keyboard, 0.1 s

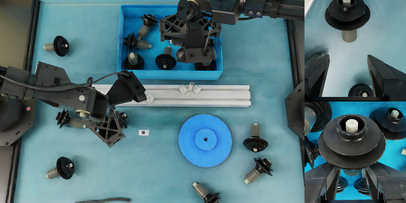R 79 696 367, -1 100 0, -100 -1 -7, 25. L -139 704 141, 0 100 0, 58 0 -82, 43. Camera 801, -2 96 27, 100 2 0

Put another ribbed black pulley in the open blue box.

R> f12 x25 L> f16 z13
